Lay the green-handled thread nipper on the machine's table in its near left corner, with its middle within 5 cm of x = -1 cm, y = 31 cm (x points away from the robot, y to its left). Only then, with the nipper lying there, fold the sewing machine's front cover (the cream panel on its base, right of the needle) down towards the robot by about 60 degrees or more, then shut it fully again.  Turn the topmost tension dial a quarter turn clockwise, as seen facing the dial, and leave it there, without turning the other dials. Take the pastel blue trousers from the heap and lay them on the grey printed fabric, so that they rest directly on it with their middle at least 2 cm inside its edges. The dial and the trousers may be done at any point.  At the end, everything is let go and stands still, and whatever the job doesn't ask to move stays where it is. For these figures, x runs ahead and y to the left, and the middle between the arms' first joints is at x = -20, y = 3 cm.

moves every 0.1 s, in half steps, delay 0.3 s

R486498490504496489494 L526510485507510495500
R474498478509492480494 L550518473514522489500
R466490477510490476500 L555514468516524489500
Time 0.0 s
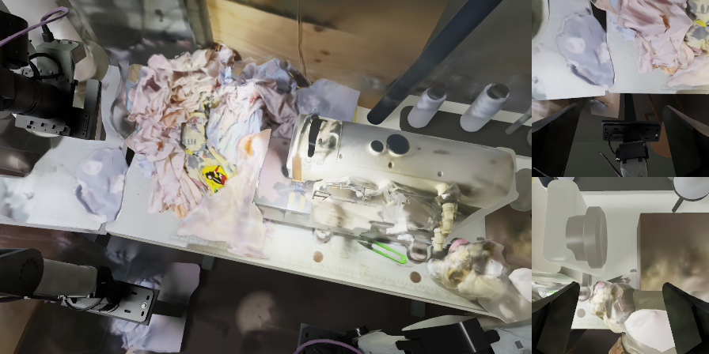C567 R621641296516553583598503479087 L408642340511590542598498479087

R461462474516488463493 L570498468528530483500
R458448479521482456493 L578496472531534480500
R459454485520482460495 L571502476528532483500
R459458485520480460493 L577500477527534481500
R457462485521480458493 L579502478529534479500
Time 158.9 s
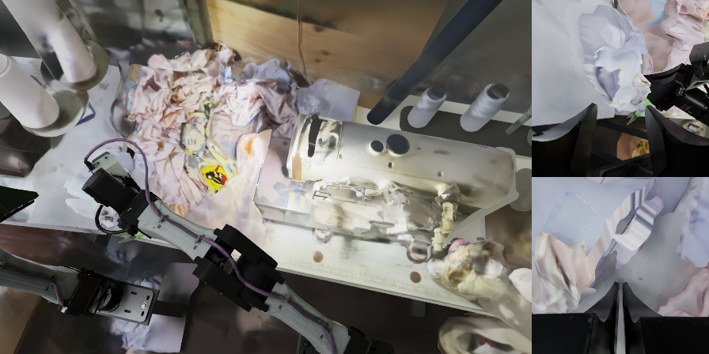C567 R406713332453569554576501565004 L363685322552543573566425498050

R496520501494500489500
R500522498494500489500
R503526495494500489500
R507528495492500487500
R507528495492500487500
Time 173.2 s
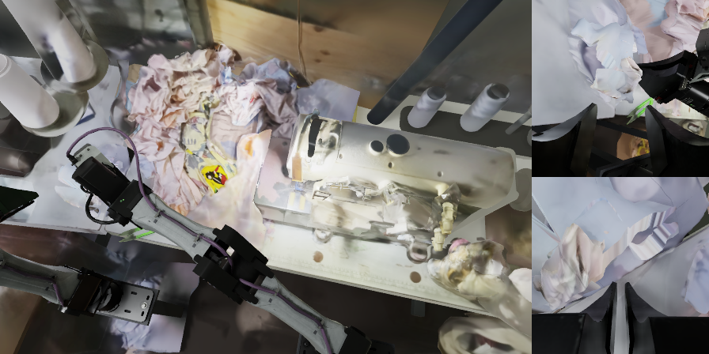C567 R398710336444565552568500574008 L363685322552543573566425498050

R498494500
R498494500
R498494500
R498494500
R498494500
R498494502
R500494502
R493496507
R488498510
R482504515
R492530512
R506566501492502487500
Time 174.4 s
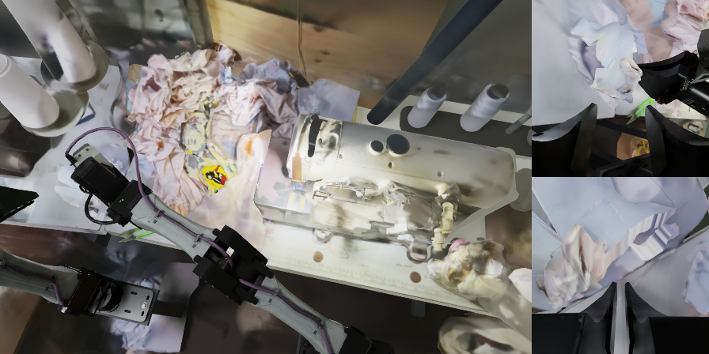C567 R395704338441560554568501574008 L363685322552543573566425498050

R519586493489502482500
R523588490489502482500
R519578493491502485500
R517574495494502489500
R515576495494502489500
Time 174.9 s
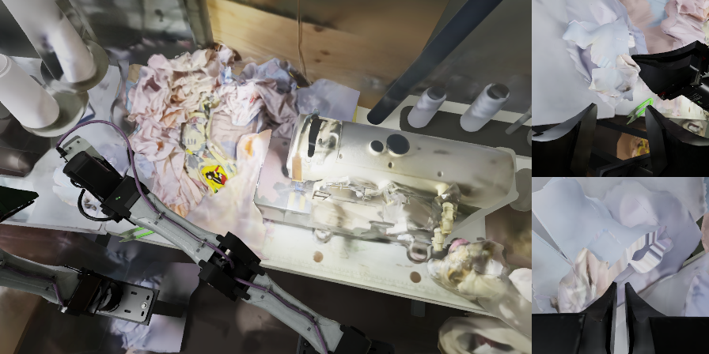C567 R392705340440559554568501574008 L363685322552543573566425498050

R515554495494502491500
R515552493494500489500
R518552489494500489500
R520554484494500489500
R523552480492502489500
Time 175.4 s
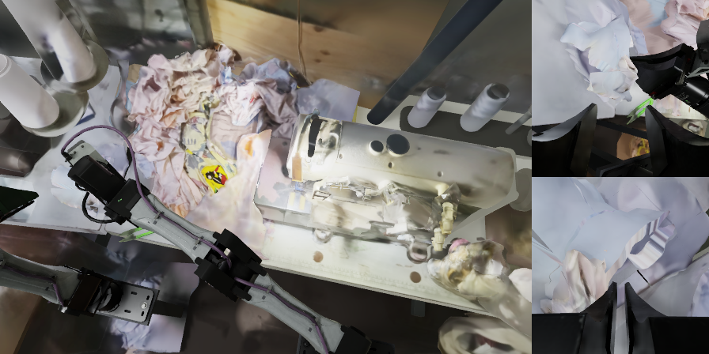C567 R392709340440559554568501574008 L363685322552543573566425498050

R524552476492502487500
R526552471491502485500
R527554467489502484500
R526554465489502484500
R528552463489500484500
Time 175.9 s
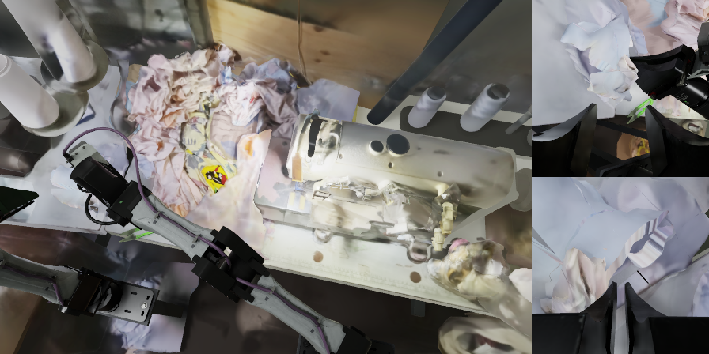C567 R392709339439557555568501574008 L363685322552543573566425498050

R526550465489500484500
R525548469489502484500
R520544476491502485500
R520544476491502485500
R520544476489502486500
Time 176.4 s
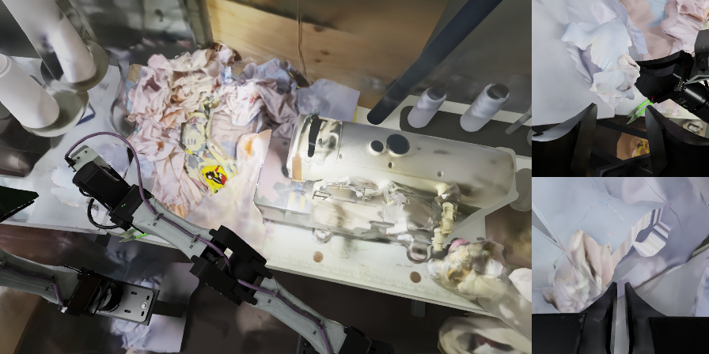C567 R394710337439558555567501574008 L363685322552543573566425498050

R520544476489502486500
R519542479490502488500
R519538481490500488500
R515536483492500489500
R510524490493500493500
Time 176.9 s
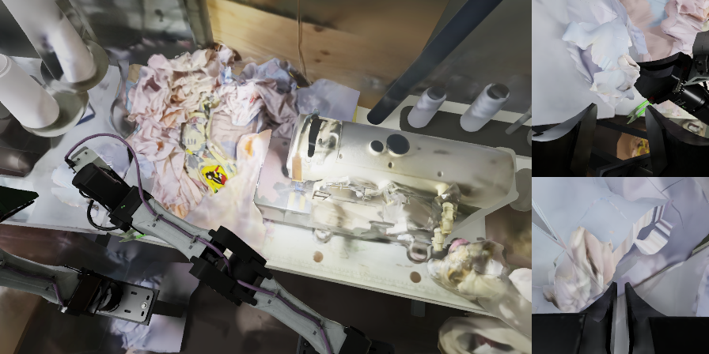C567 R394711337440558555568500573008 L363685322552543573566425498050

R507518493495500495500
R503514493
R503512495
R503512495
R503512495
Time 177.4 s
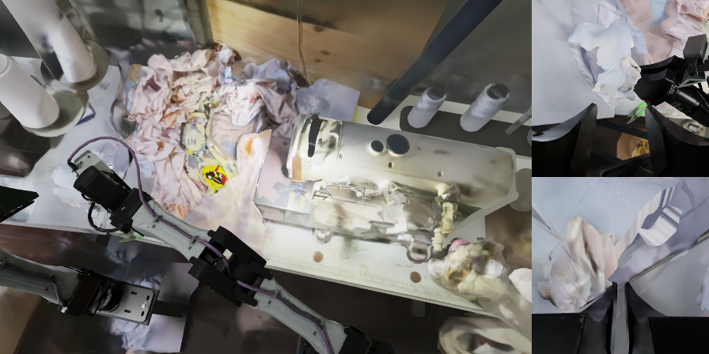C567 R396714335443562554568499573008 L363685322552543573566425498050

R503512495
R503512495
R503512495
R503512495
R503512495
R503512495
R503512495
R503512495
R503512495
R503512495
R503512495
R503512495
R503512495
R503512495
R503512495
R503512495
R509502494
R515494493
R523486492
R525476492
R538456485
R550436483
R560416482
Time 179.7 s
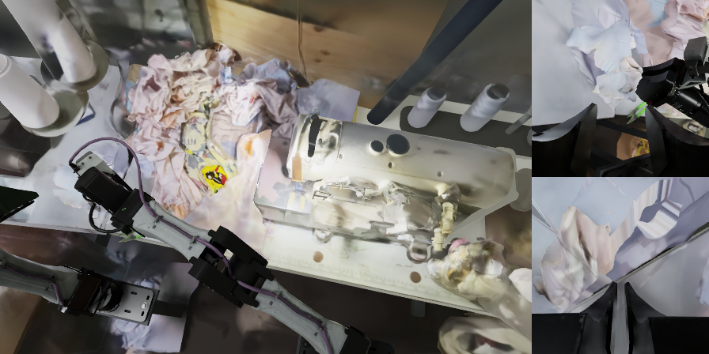C567 R398714333444564553568499573008 L363685322553543573566425498050

R555396489508502509500
R550378494511502514500
R544362496514502520500
R540354497516502524509
R538350499519502527509
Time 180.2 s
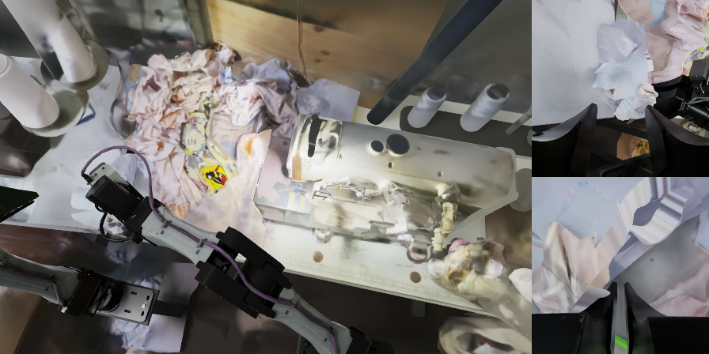C567 R412713323450573547567498574008 L363685322553543573566425498050

R536350500519502529506
R513368514519502529500
R511370514520502531510
R518374509519502529510
R536374498519502527507
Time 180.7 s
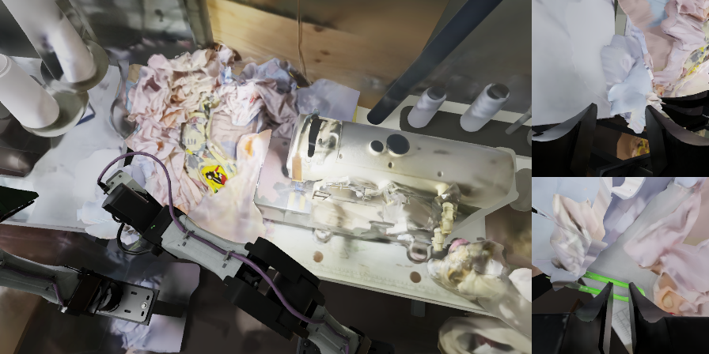C567 R426703314452574546567497574016 L363685322552543573566425498050

R514374512522502531500
R517372513522502531511
R526382510519502529510
R543388501519502525506
R524392512519502527500
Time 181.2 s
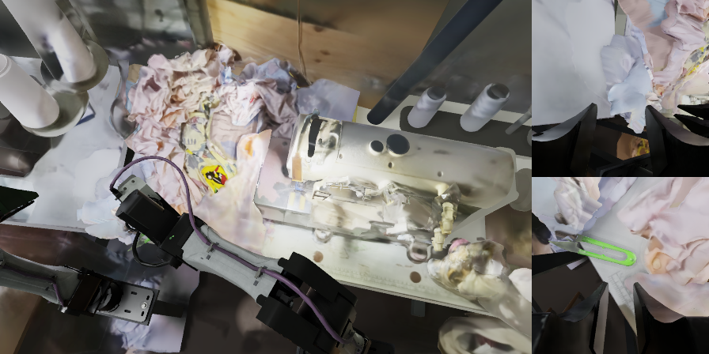C567 R435695309451573547567498574030 L363685322553543573566425498050

R527394514521502527515
R537402514519502525515
R556408507518502523509
R534404521519502525500
R536406522521502525515
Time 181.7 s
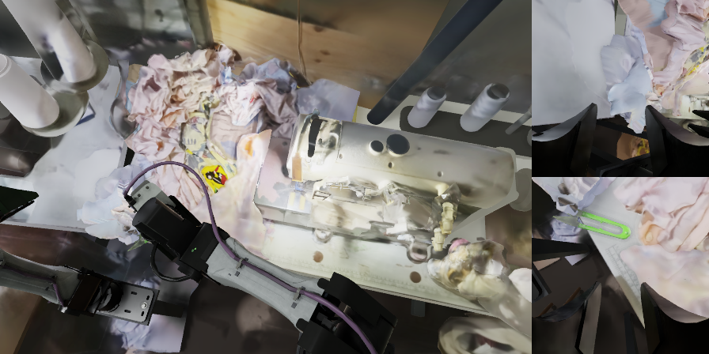C567 R446690302450573546567499575050 L363685322553543573566425498050

R544414519520500523515
R559422512520500521509
R540418520522500523500
R528416524522500523514
R520424523522500521514
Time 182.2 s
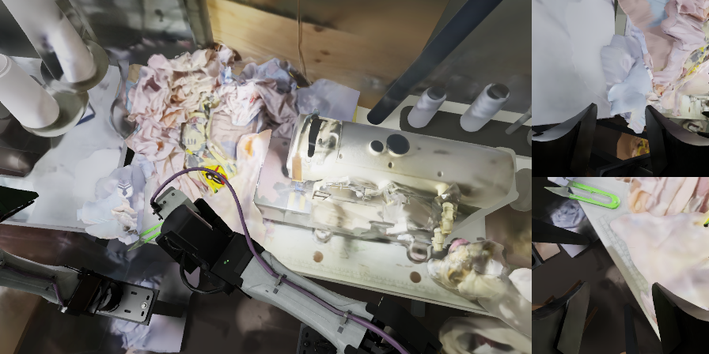C567 R460687297450573546568500574065 L363685322553543573566425498050

R524430522519500519509
R520428523521500519500
R513428526522498521500
R509430529522498521500
R507432529521500519500
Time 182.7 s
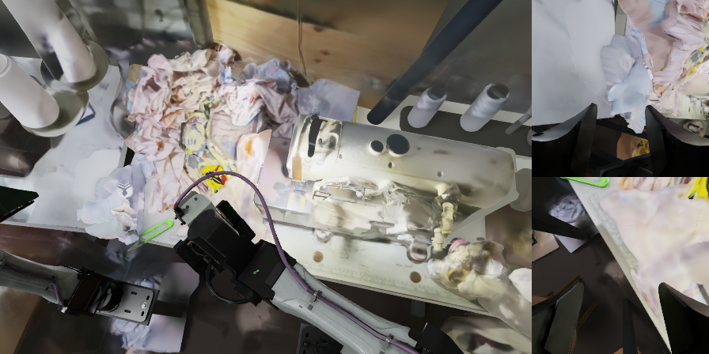C567 R469684295449572546568501573079 L363685322553543573566425498050

R505432530521500519500
R503432528521500519500
R505434530521500519500
R499434531522500521500
R494434534522500521500
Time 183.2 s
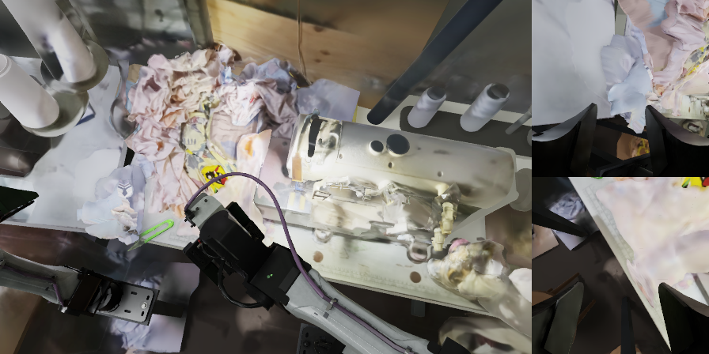C567 R472683294449573546568501573079 L363685322553543573566425498050

R488436535524500520500
R486436535524500520500
R486434535524500520500
R486432537524500520500
R484436535521500519500
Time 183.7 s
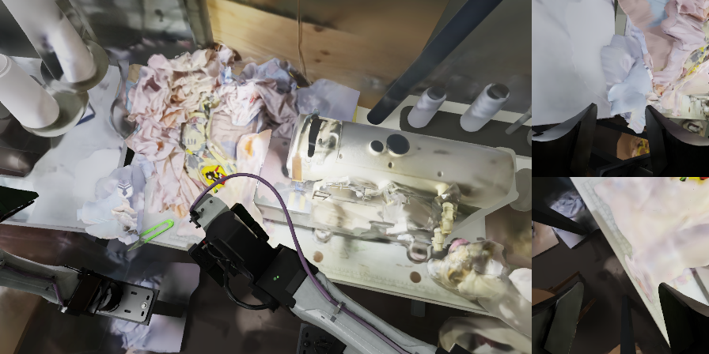C567 R474683293449573545568502573079 L363685322553543573566425498050

R479446530519500517500
R478458524515498514500
R479464518510500512500
R484472513508500511500
R491484508505500505500
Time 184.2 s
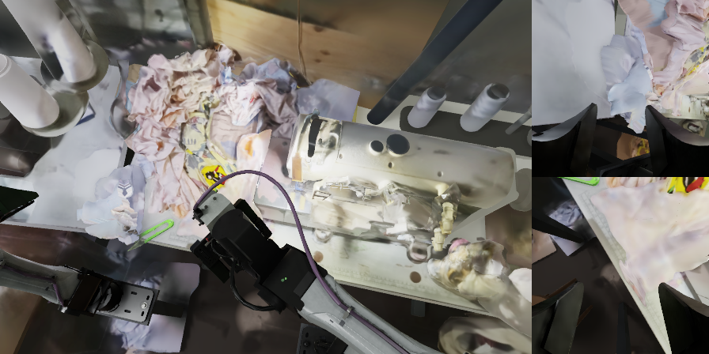C567 R473678296445567550568500574079 L363685322553543573566425498050

R496494503
hold
hold
R502504498
R502504498
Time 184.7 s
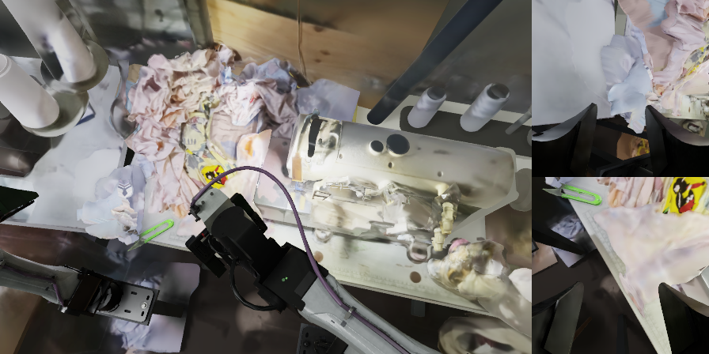C567 R472675298443563553567500574079 L363685322553543573566425498050

R502504498
R502504498
R502504498
R502504498
R502504500
R475514506497502496484
R448522515495502495484
R439528521495504495490
R429536522495506493483
R429536524495508493484
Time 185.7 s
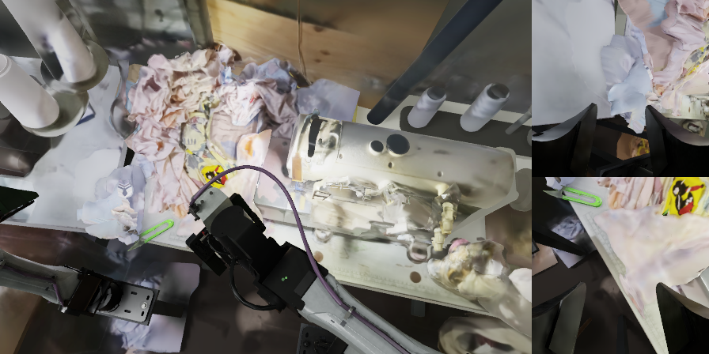C567 R467675299442564551566500575063 L363685322553543573566425498050

R433528524495508495490
R431534524495508495483
R429538524495508493483
R433538522495508493490
R433546522495508495486
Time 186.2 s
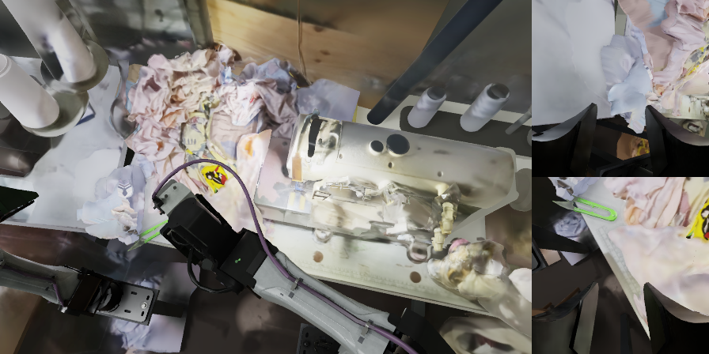C567 R455680301445568548565500576041 L363685322553543573566425498050

R435550523495508495487
R447546521497508494492
R445552522499508496494
R447556521500508498494
R439564525500508498492
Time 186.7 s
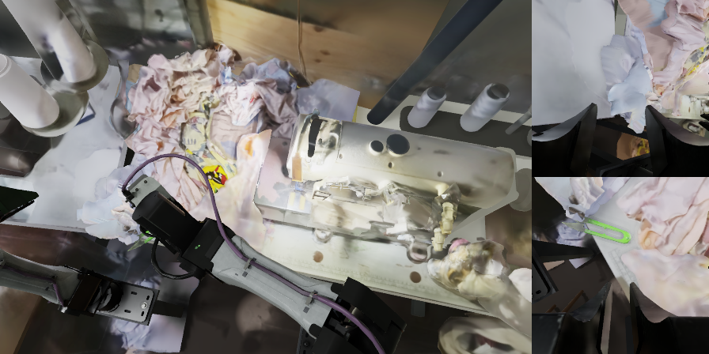C567 R441685305446571546565501576018 L363685322553543573566425498050

R439572525500506498495
R441574524500506498494
R447572523500506498500
R461556519502508498500
R470552515502508498500
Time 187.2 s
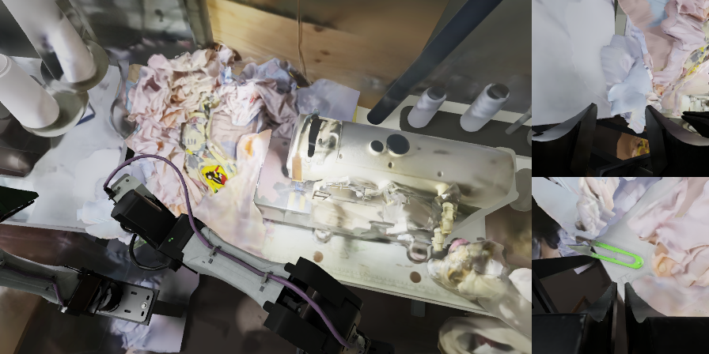C567 R430694309447571545565501576004 L363685322553543573566425498050

R474550515502506498500
R480546512500506498500
R484552511499506496500
R489552508499506496500
R487552508499506496500
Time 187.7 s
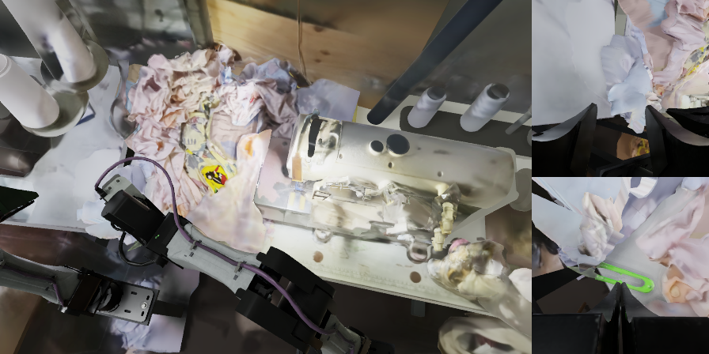C567 R423700311446571546566501576000 L363685322553543573566425498050

R491546508499506496500
R493544507499506496500
R493544505499506494500
R493548505499506494500
R493552505499506494500
